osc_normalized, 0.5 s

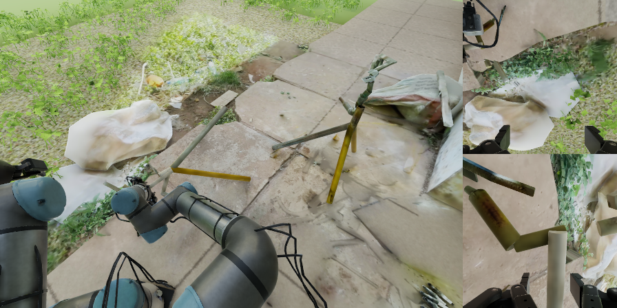R 398 447 126, 56 28 -78, 42 71 56, 52. L 191 615 445, 36 38 -85, -74 67 -1, 88. Camera 4 -19 945, 63 15 -76, 23 -97 0

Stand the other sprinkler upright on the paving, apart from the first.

[0.000, -0.001, 0.002, 0.000, 0.005, -0.006, 0.96, 0.000, 0.000, 0.000, 0.000, 0.000, 0.000, -1.00]
